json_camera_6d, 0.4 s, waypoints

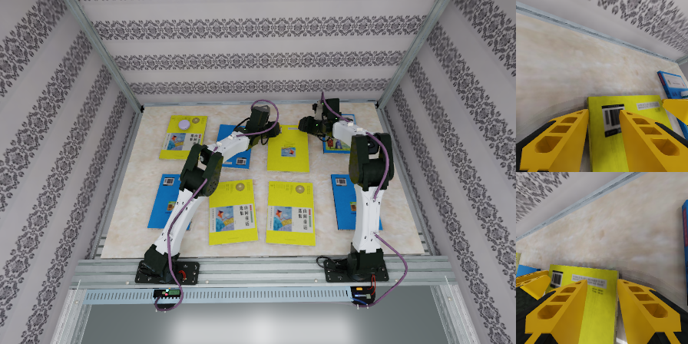R 207 -196 1049, -40 -15 90, 88 19 42, 39. L 60 -195 1055, 45 -29 84, 87 -6 -48, 39. Camera 848, -1 -49 -87
{"right": {"position": [0.207, -0.196, 1.049], "rotation": [0.238, -0.969, -0.058, 0.885, 0.192, 0.425], "gripper": 0.039}, "left": {"position": [0.060, -0.195, 1.055], "rotation": [-0.190, -0.954, -0.231, 0.873, -0.056, -0.485], "gripper": 0.039}}

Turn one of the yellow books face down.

{"right": {"position": [0.219, -0.196, 1.030], "rotation": [0.225, -0.973, -0.049, 0.884, 0.183, 0.429], "gripper": 0.038}, "left": {"position": [0.050, -0.211, 1.026], "rotation": [-0.189, -0.945, -0.267, 0.860, -0.028, -0.510], "gripper": 0.037}}
